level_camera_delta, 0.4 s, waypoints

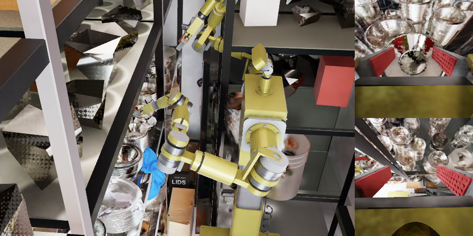R 7 865 1926, -55 83 7, 14 1 99, 83. L -172 1084 1639, -46 62 63, 80 0 59, 74. Camera 1263, 0 56 83, 100 0 0

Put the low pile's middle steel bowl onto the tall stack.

L491482475500496500509
